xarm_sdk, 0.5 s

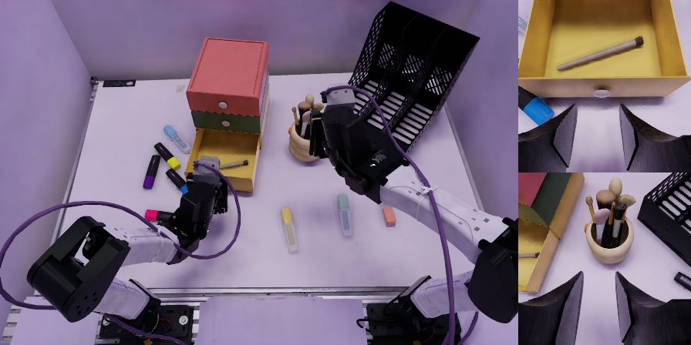R 367 -104 222, 90 16 -40, 15 -99 -5, 33. L 318 157 67, 93 -13 -35, -14 -99 -2, 44. Camera -184 20 942, 53 2 -85, -1 -100 -3
right.set_servo_cartesian([366.8, -104.0, 221.7, -172.3, -66.1, 1.8])
right.set_gripper_position(340)
left.set_servo_cartesian([318.0, 157.1, 67.4, -177.1, -69.3, -10.8])
left.set_gripper_position(454)

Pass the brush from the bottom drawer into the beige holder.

right.set_servo_cartesian([366.7, -103.8, 221.7, -172.3, -66.1, 1.8])
right.set_gripper_position(344)
left.set_servo_cartesian([314.3, 153.8, 73.0, -180.1, -69.7, -8.5])
left.set_gripper_position(457)
